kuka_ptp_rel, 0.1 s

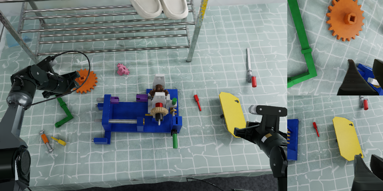R joints -8 43 -42 0 55 0, 204 -333 207, 59 -12 -79, -17 -99 3, 18. L joints 5 97 -74 -26 52 -12, 404 241 124, 31 -28 -91, 34 -86 38, 32. Camera -8 -1 899, 43 -1 -90, -5 -100 -1

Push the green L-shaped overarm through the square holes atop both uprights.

R: GRIP(18.2)
L: PTP_REL {A1 0.82, A2 1.51, A3 -1.67, A4 1.50, A5 1.51, A6 -1.30}
L: GRIP(32.0)
